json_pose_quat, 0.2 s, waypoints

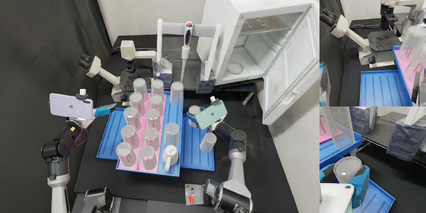R 375 -215 186, 81 36 -46, 45 -89 7, 56. L 356 246 337, 87 -20 -44, -22 -98 0, 116. Camera -124 -20 993, 56 -1 -83, -4 -100 -1
{"right": {"position": [0.375, -0.215, 0.186], "rotation": [0.088, -0.828, -0.215, -0.510], "gripper": 0.056}, "left": {"position": [0.356, 0.246, 0.337], "rotation": [0.059, 0.845, -0.091, 0.524], "gripper": 0.116}}

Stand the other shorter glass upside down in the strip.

{"right": {"position": [0.373, -0.217, 0.266], "rotation": [0.053, -0.824, -0.134, -0.548], "gripper": 0.015}}
